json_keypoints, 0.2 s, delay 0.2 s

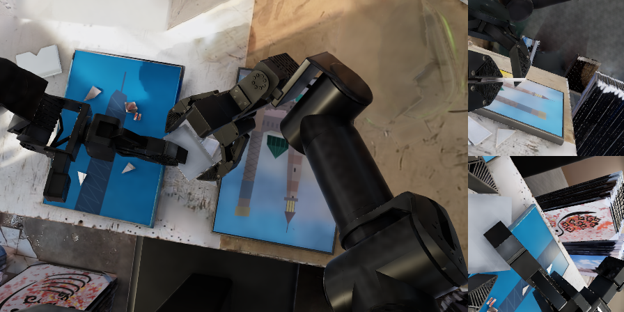R 213 0 101, -52 62 -58, 74 67 5, 98. L 212 3 113, -9 -96 -26, -34 27 -90, 5. Camera 188 -178 850, 5 11 -99, 14 -98 -10
{"right": {"points": [276.0, -74.4, 171.0, 169.7, -39.5, 97.9, 256.7, 39.6, 103.9]}, "left": {"points": [222.8, 118.2, 143.9, 207.5, 6.3, 101.6, 215.9, -0.6, 124.0]}}

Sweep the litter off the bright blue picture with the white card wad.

{"right": {"points": [283.0, -119.7, 200.1, 180.2, -74.9, 125.0, 281.5, -5.2, 128.8]}, "left": {"points": [217.2, 132.5, 142.1, 213.3, 18.4, 103.9, 221.3, 13.9, 121.6]}}
